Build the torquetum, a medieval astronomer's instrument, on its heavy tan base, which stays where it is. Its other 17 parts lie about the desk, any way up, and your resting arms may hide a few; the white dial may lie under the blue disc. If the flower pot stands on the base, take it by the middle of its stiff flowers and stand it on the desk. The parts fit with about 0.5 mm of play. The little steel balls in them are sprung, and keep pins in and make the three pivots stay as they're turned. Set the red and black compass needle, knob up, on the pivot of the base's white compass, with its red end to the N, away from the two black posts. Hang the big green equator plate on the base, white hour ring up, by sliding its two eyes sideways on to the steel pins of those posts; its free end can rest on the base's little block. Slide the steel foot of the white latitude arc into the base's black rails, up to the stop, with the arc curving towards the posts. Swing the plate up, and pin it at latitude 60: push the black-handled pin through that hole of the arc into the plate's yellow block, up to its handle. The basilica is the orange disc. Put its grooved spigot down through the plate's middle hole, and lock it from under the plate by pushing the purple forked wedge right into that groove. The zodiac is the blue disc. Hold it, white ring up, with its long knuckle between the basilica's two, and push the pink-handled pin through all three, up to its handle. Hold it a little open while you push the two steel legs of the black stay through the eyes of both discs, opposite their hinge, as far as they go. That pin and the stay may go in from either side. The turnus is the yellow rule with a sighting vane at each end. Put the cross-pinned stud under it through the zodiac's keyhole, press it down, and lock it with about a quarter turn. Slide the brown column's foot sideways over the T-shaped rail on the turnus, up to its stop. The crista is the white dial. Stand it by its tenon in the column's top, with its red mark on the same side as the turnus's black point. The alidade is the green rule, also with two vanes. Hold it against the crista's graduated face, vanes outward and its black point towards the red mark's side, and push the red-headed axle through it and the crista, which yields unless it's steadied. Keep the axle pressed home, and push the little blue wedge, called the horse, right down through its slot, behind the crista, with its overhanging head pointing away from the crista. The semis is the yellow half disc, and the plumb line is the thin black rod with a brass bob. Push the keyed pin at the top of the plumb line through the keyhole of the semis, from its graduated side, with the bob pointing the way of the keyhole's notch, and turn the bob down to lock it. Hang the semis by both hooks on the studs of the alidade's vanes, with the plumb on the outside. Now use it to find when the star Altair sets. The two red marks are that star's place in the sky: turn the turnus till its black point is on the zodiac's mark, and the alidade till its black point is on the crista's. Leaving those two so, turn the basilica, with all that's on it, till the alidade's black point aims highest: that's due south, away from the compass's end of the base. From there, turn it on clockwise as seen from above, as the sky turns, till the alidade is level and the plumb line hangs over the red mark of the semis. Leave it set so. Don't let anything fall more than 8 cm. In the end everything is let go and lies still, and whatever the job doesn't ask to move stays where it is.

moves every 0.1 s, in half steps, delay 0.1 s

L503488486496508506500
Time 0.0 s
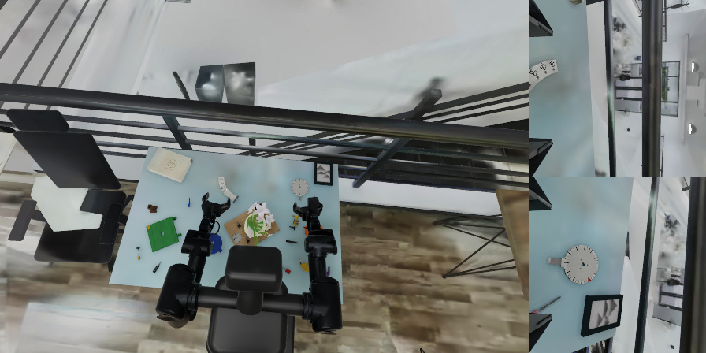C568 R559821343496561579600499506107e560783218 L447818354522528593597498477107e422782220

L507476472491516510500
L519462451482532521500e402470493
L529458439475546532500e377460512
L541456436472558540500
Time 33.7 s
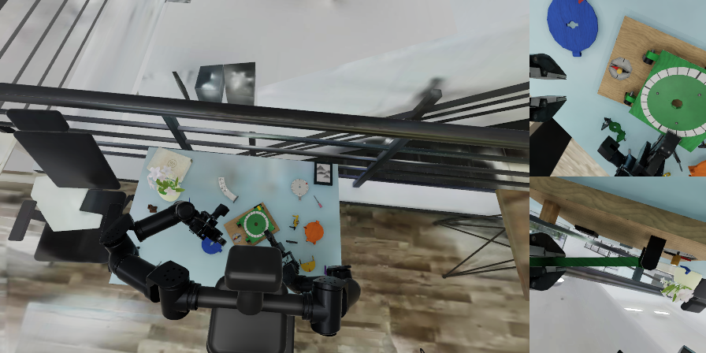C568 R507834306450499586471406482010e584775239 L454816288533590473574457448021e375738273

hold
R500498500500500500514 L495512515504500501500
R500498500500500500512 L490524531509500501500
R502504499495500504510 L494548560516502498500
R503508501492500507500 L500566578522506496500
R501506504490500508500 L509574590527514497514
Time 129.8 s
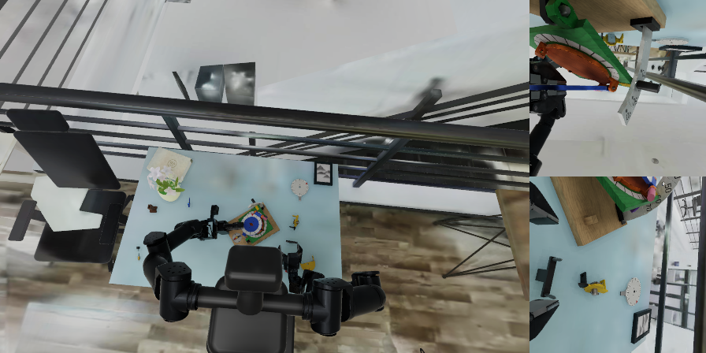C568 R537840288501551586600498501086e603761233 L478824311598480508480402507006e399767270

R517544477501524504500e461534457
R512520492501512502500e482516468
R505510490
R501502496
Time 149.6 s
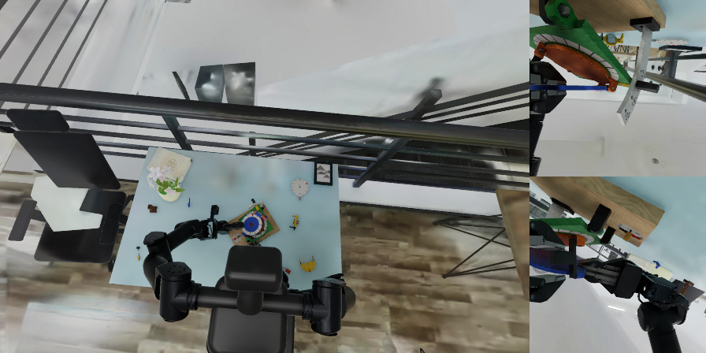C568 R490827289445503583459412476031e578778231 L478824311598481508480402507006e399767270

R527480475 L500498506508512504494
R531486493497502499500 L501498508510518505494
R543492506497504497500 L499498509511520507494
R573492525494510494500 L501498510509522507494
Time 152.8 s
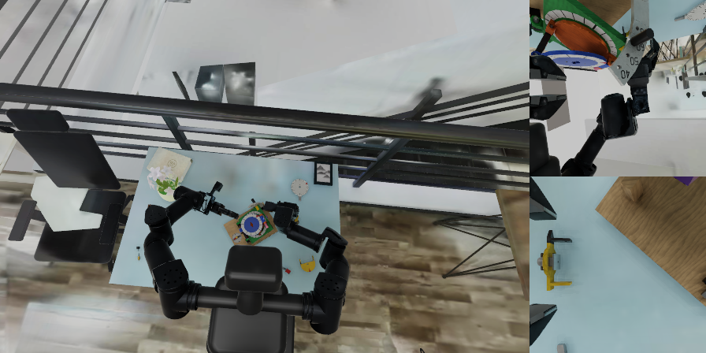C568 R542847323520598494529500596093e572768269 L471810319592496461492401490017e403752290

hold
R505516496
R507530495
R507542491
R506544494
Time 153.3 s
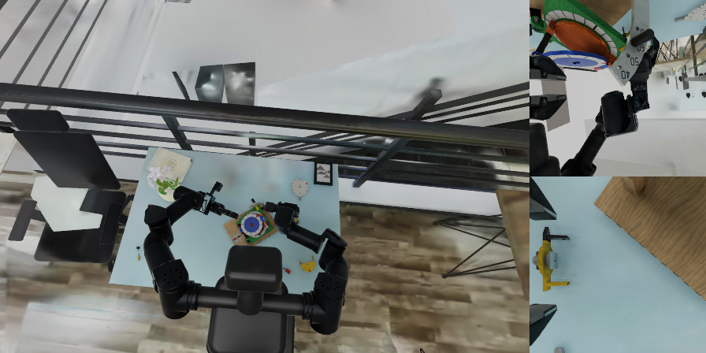C568 R544850323521598494529500596093e571769268 L471810319592497461492401490017e402752290

R506536492
R504528492
R501516496498502501460
R499506498498502501460
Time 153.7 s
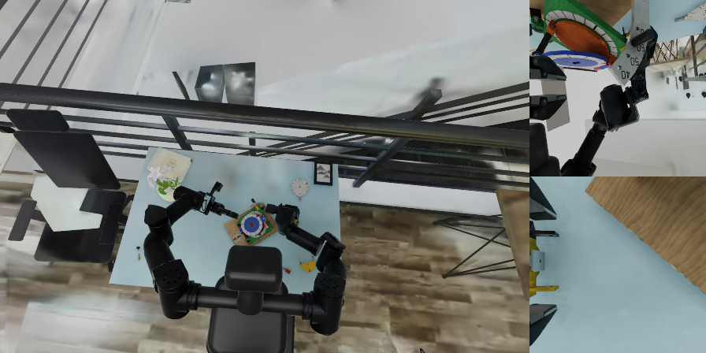C568 R545857322521598493529500596089e569771266 L471810319592497461492401490017e402752290

R498500501500500500460
R500500500500500500460
R500500500500500500460
R498500501500500500460
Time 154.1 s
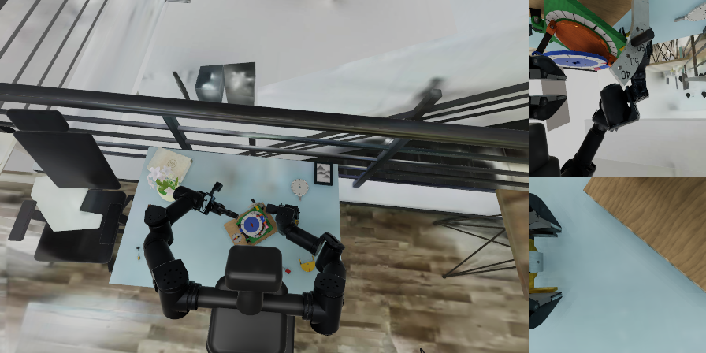C568 R545857322521598493530501595070e569771266 L471810319592497461492401490017e402752290

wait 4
R500486500
R500470500
R503448501493488505490
R503434501484476510490
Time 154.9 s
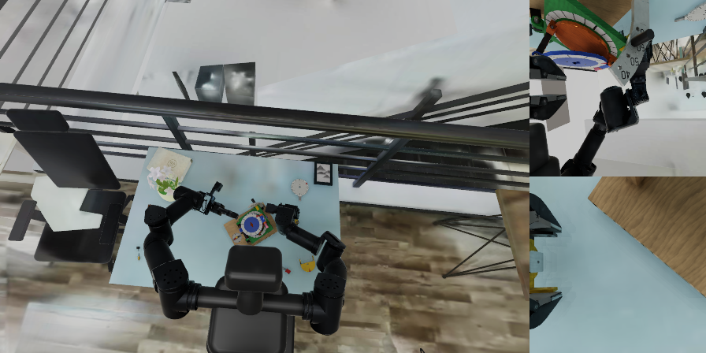C568 R544853321519598491529503596070e571770266 L471810319592497461492401490017e402752290

R517438505477466532490
R525448504471460551490
R544464505481480566490
R542478504491500575490
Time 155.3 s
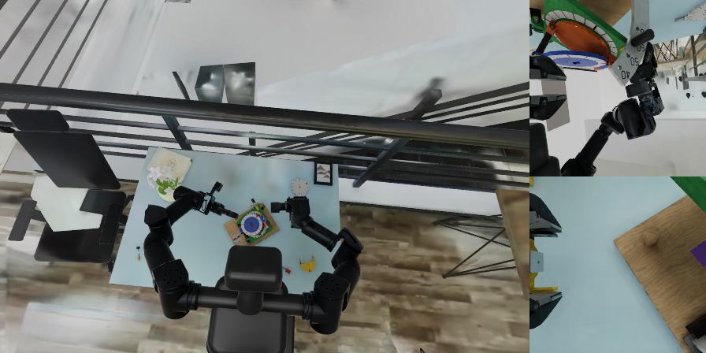C568 R544843320495597476500524597070e585763265 L471810319592497461492401490017e402752290

R544494499504522575490
R541504496509536571490
R536512494516548562490
R532516495520556556490
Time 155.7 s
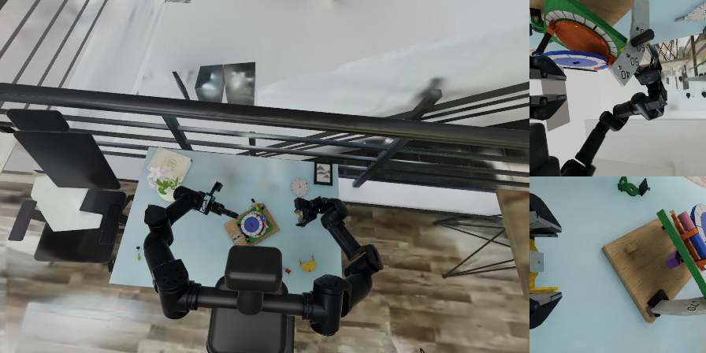C568 R548840322442580486502519598070e597761253 L471810319592497461492401490017e402752290

R525518493525558551490
R521524494526562544490
R509524495525556534490
R499524496520548525490
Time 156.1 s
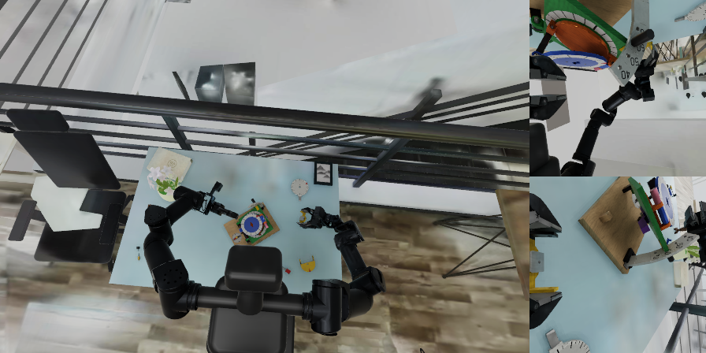C568 R552841325421553529538505593070e597766237 L471810319592497461492401490017e402752290

R492514501514534516490
R491510503510522511490
R495504504506510506490
R500504500
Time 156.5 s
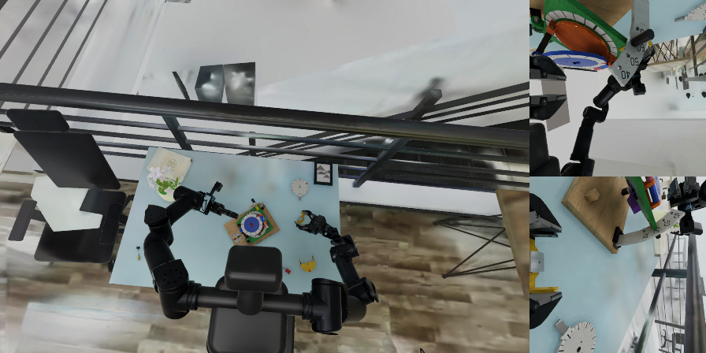C568 R551843326424541551556501583070e591771229 L471810319592497461492401490017e402752290

hold
hold
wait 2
R500512500
R500526500
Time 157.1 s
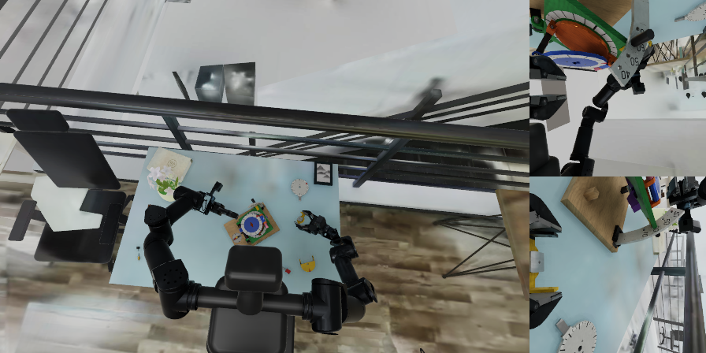C568 R551844326425540552557501582070e590772230 L471810319592497461492401490017e402752290

R500532500
R498530501497500499490
R499516503497500499522
R499504503500500500522
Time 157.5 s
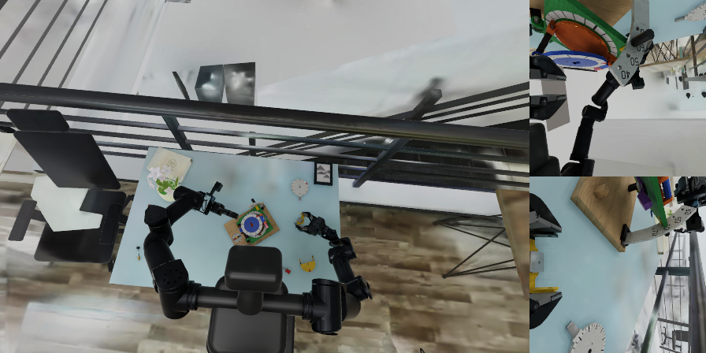C568 R551850325425541552557501582070e587774233 L471810319592497461492401490017e402752290

R498500501500500500520
R497502499500500500507
hold
hold
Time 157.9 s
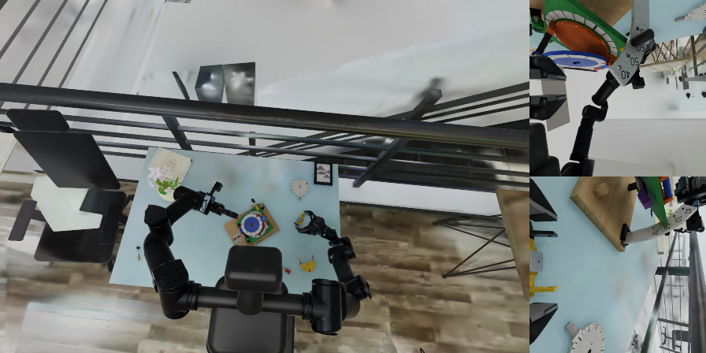C568 R551850326425541552557501582091e587774233 L471810319592497461492401490017e402752290

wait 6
R513494493
R522488486
R533484480
R534484477
R531482468495500493500
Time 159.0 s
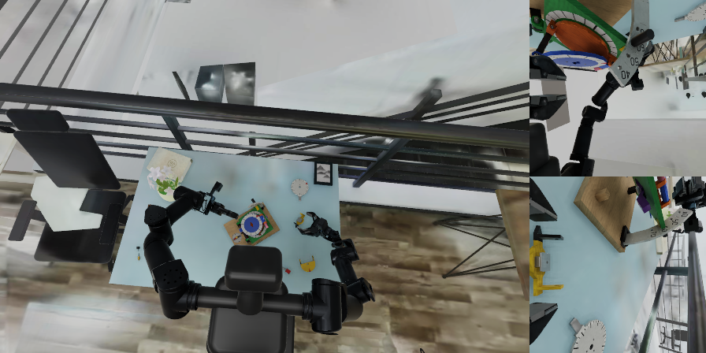C568 R554848324425540552557501582091e589773231 L471810319592497461492401490017e402752290

R528480458491500486500
R515480452478498469500
R503484450467498455500
R489478464467494450500
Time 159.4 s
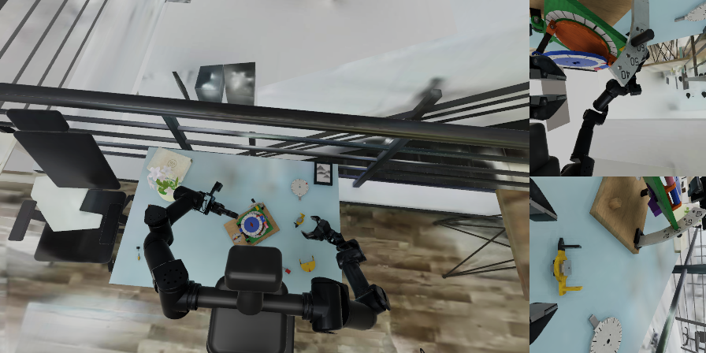C568 R560846316434558547559502581091e600764222 L471810319592497461492401490017e402752290

R485482476468494452500
R480484492469496454500
R479480507470496453500
R474480522470496451500
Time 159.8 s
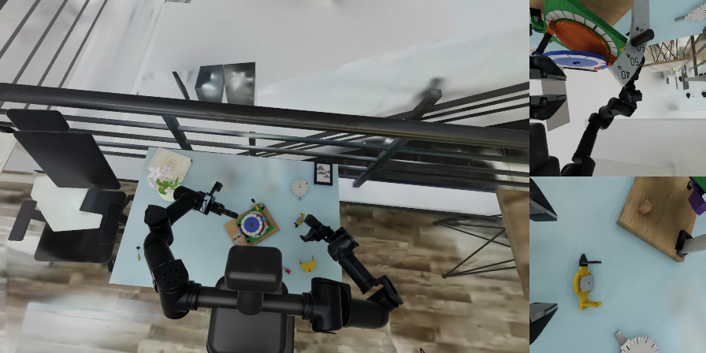C568 R559845310456585529559502581091e607756224 L471810319592497461492401490017e402752290

R467480531467496450500
R465480538473496459500
R470482541482496468500
R484490533485496471500
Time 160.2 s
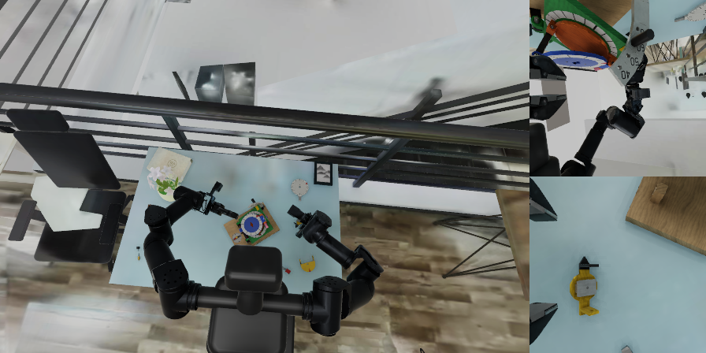C568 R556844312491600504558502581091e597762250 L471810319592497461492401490017e402752290

R487492528484496474500
R484490540477498466500
R492494532485500471500
R497486550478502457500e389392669
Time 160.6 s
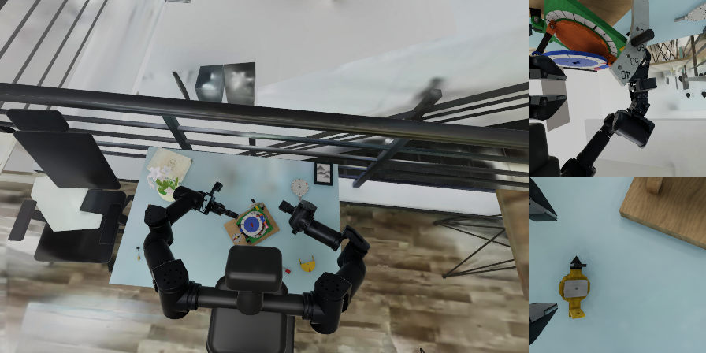C568 R552845314505600492557504582091e589760267 L471810319592497461492401490017e402752290

R498480566476502451500e345402662
R499476585480498450500e309416632
R505474585494496464500e350444575
R503484556500496481500
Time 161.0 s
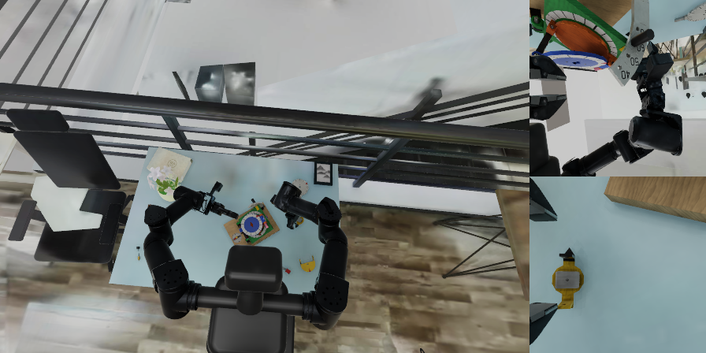C568 R550845321530592475558504582091e564745292 L471810319592497461492401490017e402752290

R505496520499500492500
R503498508
hold
hold
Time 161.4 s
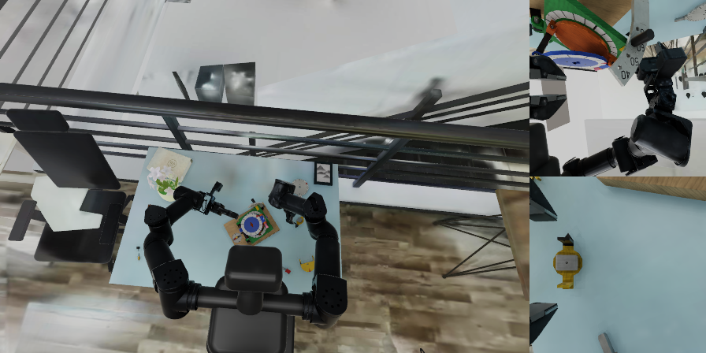C568 R551844326535590475557500582091e554743295 L471810319592497461492401490017e402752290

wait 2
R505512496
R512526492
R514540485
R515544484498502501500
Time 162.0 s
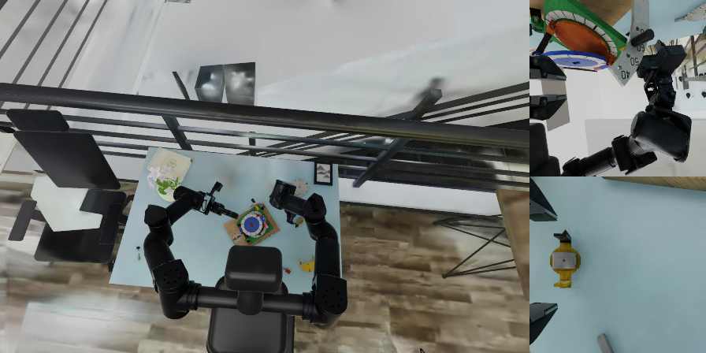C568 R552847326535590475557500582091e554744295 L471810319592497461492401490018e402752290

R512536485
R510526488
R504514492500500500460
R501506496500500500460
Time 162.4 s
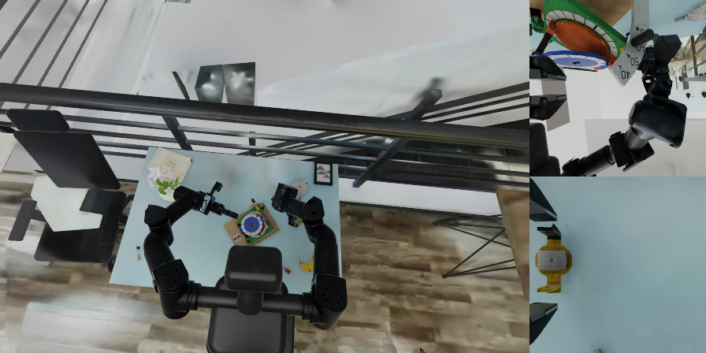C568 R555853324535590475558500581091e553747293 L471810319592497461492401490018e402752290

R497502497501500502460
R499502496501500502460
R499502496498500501460
R499502498498500501460
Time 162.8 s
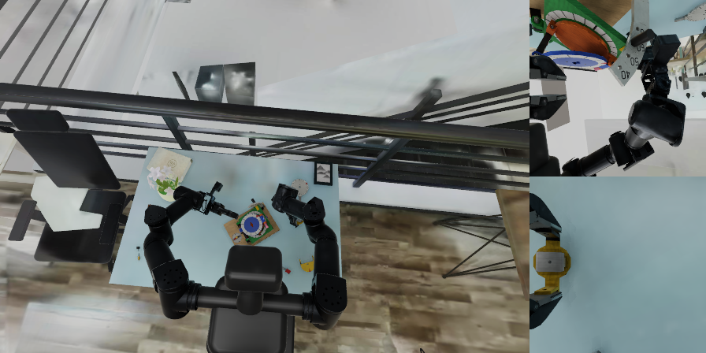C568 R555853324535591475558500582070e554748293 L471810319592497461492401490018e402752290

hold
hold
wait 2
R499486498 L485502493501508508500
R499472498 L469502484504514516500
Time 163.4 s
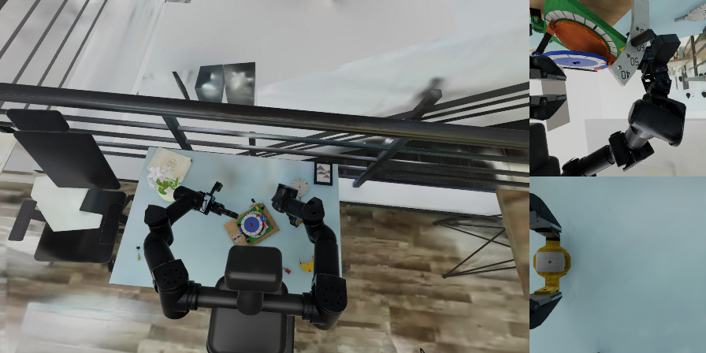C568 R555853323535590475558501582070e555747293 L471811319592498460493401490018e402752290

R514448510502494506490 L444502473505520526500
R526432518506486511490 L425504463508526533500
R499408534511468524490 L424502466506524530500
R458394543513450536490 L434498470502518525500
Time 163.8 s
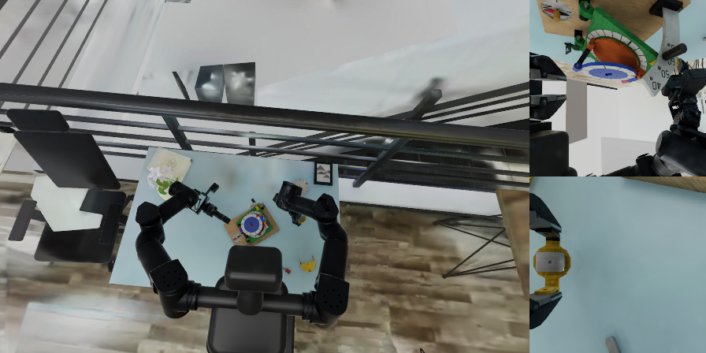C568 R556843324531593479550503586070e566739294 L459812312584516448510401487018e395746290

R420396531511444536490 L453500476500512519500
R407406514510446533490e539408507 L467500484502508512500
R392420494508448529490 L484500491502504506500
R392424483509450524490 L492500496
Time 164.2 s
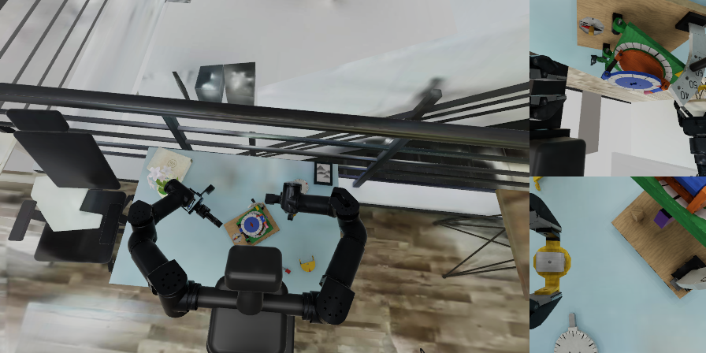C568 R538826328511599493514505599070e579722296 L450812308577525442520403485018e391741289

R386434466506452523490
R385442458504454522490
R381452451503456520490
R379460448502458518490e469498513
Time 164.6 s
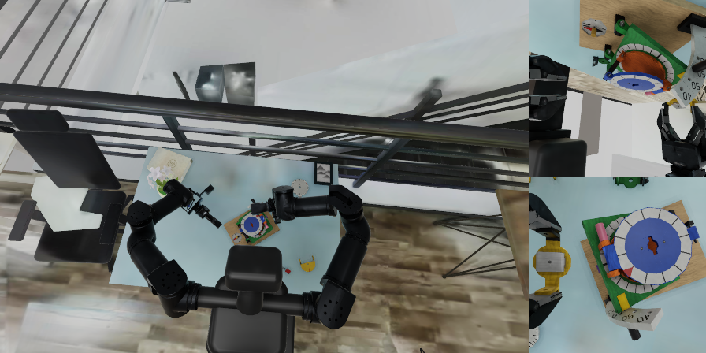C568 R518815323497600497484502599070e579714297 L450812308577526442521403484018e390741289

R384476448501462515490e457514516
R386488447500468513490
R407500461499478509490
R427506473500486506490
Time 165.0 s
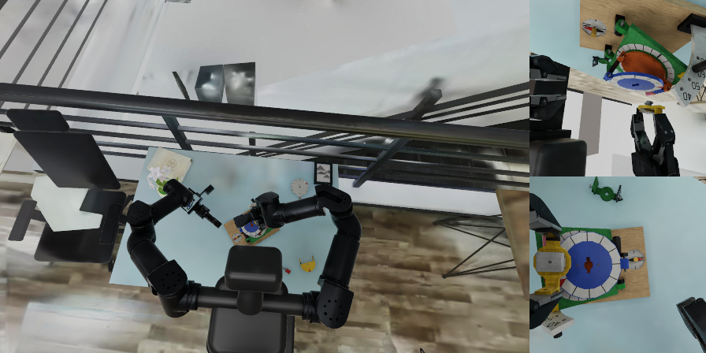C568 R496809313487599497459498591070e570715300 L450812308577526442521403484018e390741289

R464518489501494502490
R486524497
R501528502
R503528501e502532495
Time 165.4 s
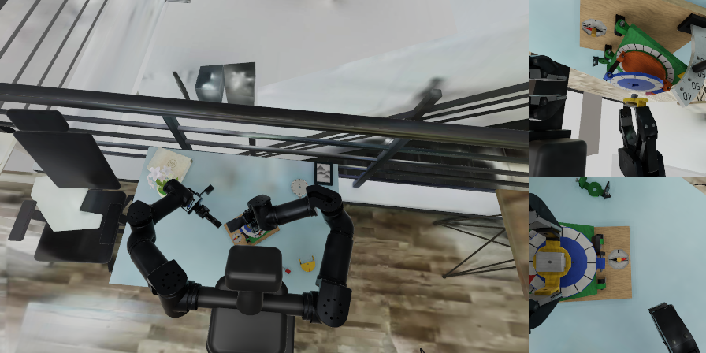C568 R486812310484599496453496588070e564718301 L450812308577526442521403484018e390741289

R502518499e504526494
R501510496
hold
hold
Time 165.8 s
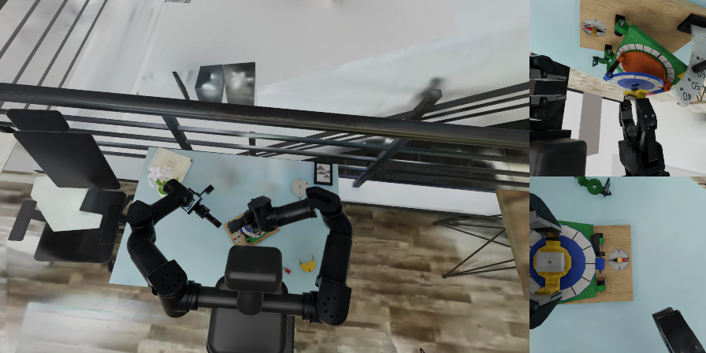C568 R486816310485599496453496588070e564722301 L450812308577526442521403484018e390741289

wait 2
R501502502
R503504501
R502504499
hold
R502504499
R503508501
R501508502
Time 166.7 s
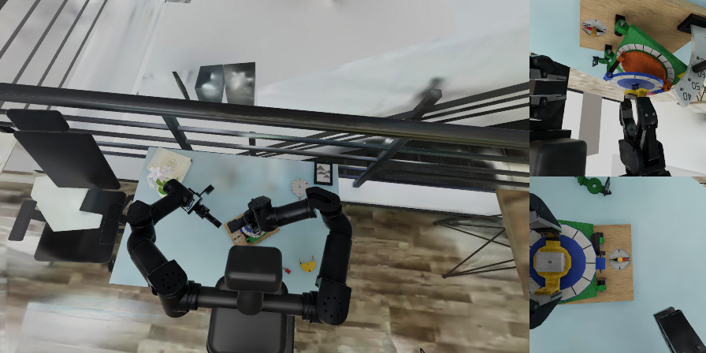C568 R487816310485599496453496588070e564723301 L450812308577526442521403484018e390741289

R500508500e507516495
R500508500e509518495
R501510496
R502508499
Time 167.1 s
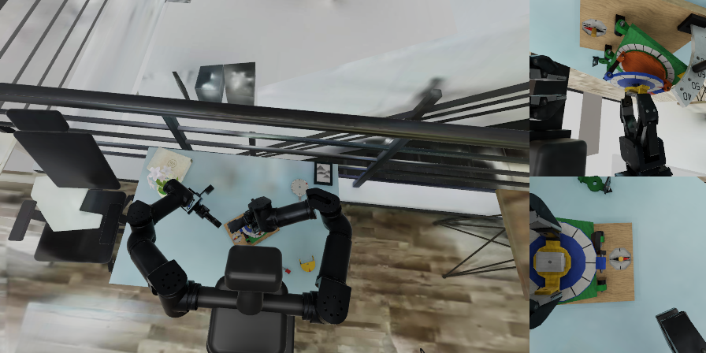C568 R487818311485599496453496588070e564725300 L450812308577526442521403484018e390741289

R501506502
R500504500
hold
hold
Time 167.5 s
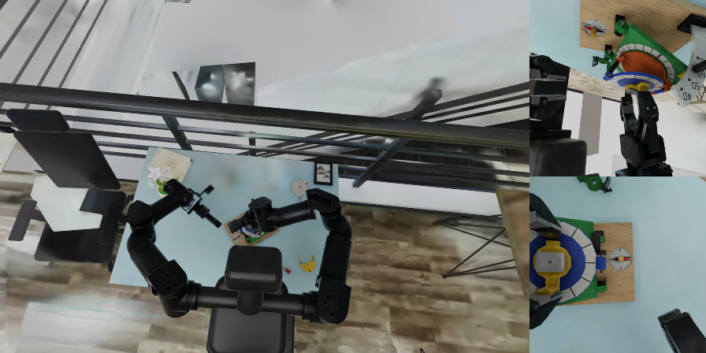C568 R487819311485599496453496588070e564726300 L450812308577526442521403484018e390741289

hold
R500504500
R500508500
R500510500501500502490
R500508500
R502506499
hold
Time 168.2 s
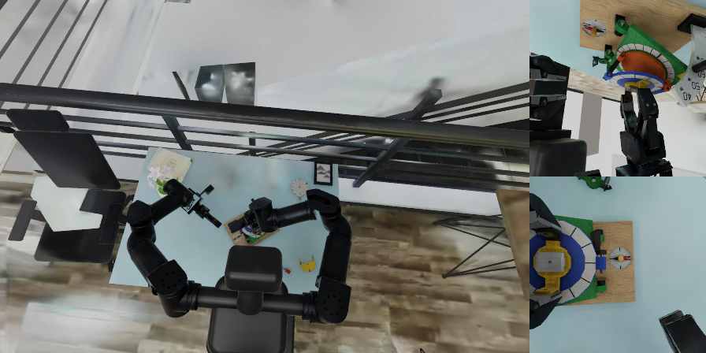C568 R487820311484599496453496588070e565726300 L450812308577526442521403484018e390740289

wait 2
R502502499497492499490 L483504506501498502500
R502500499497482499490 L464508511502496506500
R503500501499470496490 L427516522508488516500
R503500501498462494490 L402520529513484523500
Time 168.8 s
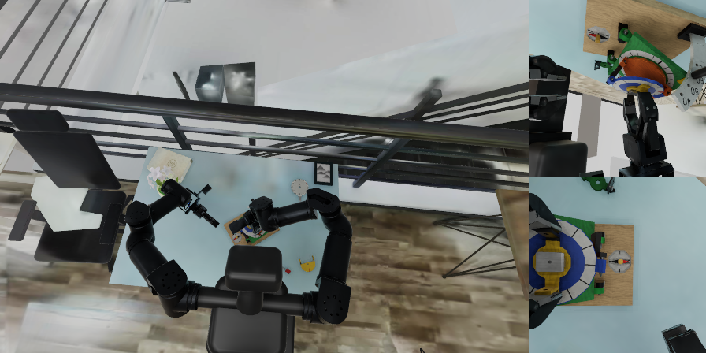C568 R487821311484599493445497584070e564725300 L445813309577530443524404483018e388739288

R503500501496460495490 L381522534517478534505
R503500503497460497490e496494501 L377524538519474540505
R503500503499460496490e498504501 L378520539522470543508
R503502501497462497490 L380520539525468546506
